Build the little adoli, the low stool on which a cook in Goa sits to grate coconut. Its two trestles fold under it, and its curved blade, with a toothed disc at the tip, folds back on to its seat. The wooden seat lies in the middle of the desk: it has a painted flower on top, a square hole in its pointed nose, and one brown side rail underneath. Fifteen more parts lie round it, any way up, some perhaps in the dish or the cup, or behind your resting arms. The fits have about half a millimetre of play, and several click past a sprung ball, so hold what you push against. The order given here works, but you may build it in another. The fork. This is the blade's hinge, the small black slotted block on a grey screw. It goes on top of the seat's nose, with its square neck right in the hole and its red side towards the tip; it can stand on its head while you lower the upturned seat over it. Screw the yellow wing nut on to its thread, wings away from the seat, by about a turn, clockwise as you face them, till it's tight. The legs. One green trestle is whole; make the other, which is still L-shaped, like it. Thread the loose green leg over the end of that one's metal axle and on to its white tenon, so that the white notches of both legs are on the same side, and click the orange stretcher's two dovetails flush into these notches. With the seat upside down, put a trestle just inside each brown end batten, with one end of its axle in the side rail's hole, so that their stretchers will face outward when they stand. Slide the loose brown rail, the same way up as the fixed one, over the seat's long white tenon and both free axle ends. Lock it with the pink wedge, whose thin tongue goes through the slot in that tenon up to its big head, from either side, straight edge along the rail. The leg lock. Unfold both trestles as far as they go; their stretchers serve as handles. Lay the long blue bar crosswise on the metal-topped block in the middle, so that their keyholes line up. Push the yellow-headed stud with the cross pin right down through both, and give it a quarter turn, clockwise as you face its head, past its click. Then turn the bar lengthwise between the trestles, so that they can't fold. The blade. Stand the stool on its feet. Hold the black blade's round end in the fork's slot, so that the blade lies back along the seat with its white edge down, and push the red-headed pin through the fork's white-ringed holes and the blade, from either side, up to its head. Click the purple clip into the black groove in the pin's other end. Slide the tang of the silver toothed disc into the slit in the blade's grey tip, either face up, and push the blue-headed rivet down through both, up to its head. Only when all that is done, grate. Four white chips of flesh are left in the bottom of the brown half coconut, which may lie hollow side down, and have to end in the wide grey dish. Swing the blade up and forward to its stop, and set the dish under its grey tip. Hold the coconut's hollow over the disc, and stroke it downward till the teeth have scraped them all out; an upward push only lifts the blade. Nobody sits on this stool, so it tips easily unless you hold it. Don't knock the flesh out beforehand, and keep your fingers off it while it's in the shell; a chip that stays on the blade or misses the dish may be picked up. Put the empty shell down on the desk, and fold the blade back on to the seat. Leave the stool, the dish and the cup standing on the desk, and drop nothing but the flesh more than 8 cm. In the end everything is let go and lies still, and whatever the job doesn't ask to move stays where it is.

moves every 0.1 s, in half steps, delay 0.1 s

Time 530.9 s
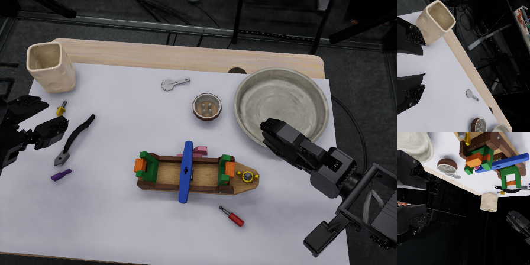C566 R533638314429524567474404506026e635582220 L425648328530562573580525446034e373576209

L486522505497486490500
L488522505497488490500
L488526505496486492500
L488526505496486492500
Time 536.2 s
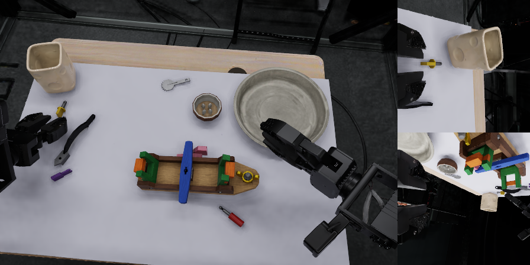C566 R533638314429524567474404506026e635582220 L412676338515561578598499482023e374585225

L499508510
L500508508
L498506506
L498506504
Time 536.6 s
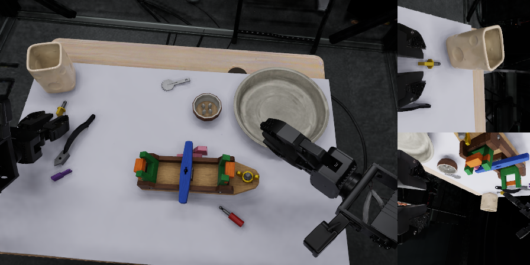C566 R533638314429524567474404506026e635582220 L413677339515561578598499482022e374586227

L498506506
L500506506
L500506506
L498506506
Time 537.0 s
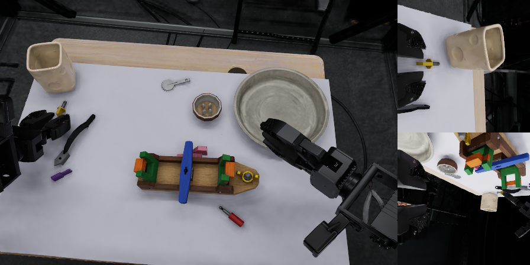C566 R533638314429524567474404506026e635582220 L413678341515561578598499482022e375587228

L498506506
L500506506
L500506506
L498506506
